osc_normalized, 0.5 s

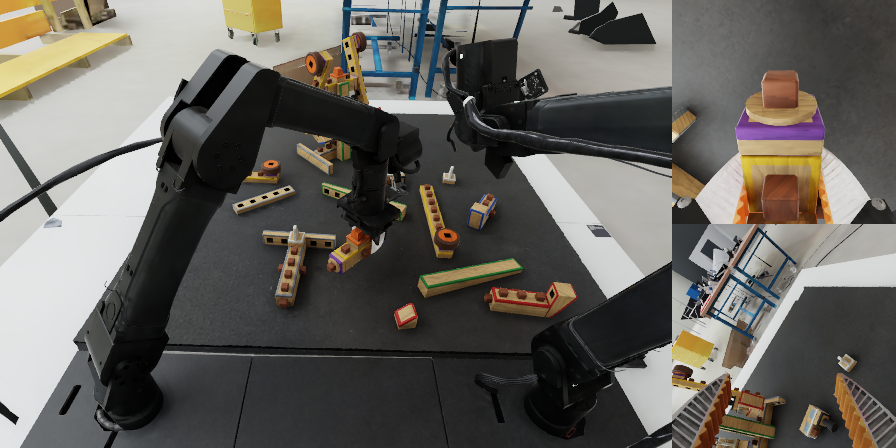R 401 -239 305, 90 -36 -25, -42 -51 -75, 63. L 300 -47 81, 5 -4 -100, -73 -69 -1, 31. Camera -218 11 557, 77 0 -64, 1 -100 1

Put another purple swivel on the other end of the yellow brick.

[0.000, 0.000, 0.000, 0.005, -0.002, -0.001, -0.40, -0.018, 0.017, -0.074, 0.035, 0.005, 0.016, 0.58]
